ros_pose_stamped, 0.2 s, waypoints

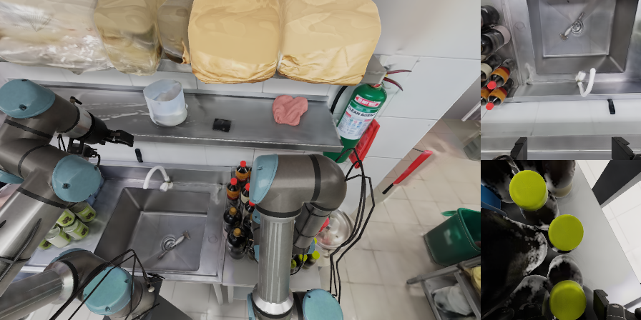R 303 -137 583, 0 0 -100, -90 44 0, 53. L 372 361 1154, 49 -2 -87, 0 100 -2, 87. Camera -95 -60 1669, 65 3 -76, 9 -100 3
right_pose: {position: {x: 0.3026, y: -0.1368, z: 0.5831}, orientation: {x: 0.531, y: -0.848, z: 0.000, w: 0.002}}
right_gripper: {position: 0.0533}
left_pose: {position: {x: 0.3724, y: 0.3605, z: 1.1543}, orientation: {x: -0.004, y: 0.967, z: -0.011, w: 0.255}}
left_gripper: {position: 0.0873}

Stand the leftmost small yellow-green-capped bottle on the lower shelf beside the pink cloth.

right_pose: {position: {x: 0.3045, y: -0.1374, z: 0.5765}, orientation: {x: 0.531, y: -0.847, z: 0.000, w: 0.001}}
right_gripper: {position: 0.0129}
